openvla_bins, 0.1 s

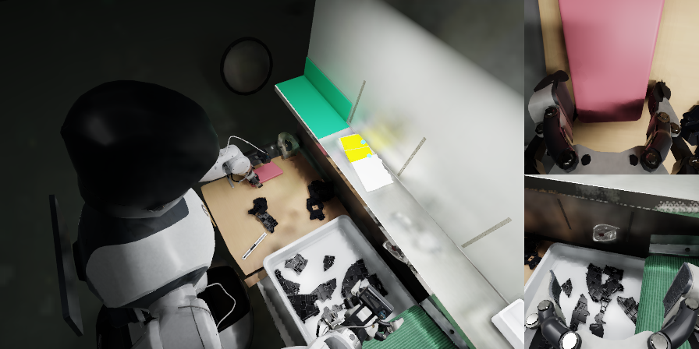R 310 327 755, 73 -38 56, 65 62 -44, 120. L -33 20 1357, 32 33 89, 53 71 -45, 85. Camera 1156, 0 -55 -83

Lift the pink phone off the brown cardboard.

128 128 128 128 128 128 255 128 128 128 129 129 129 95
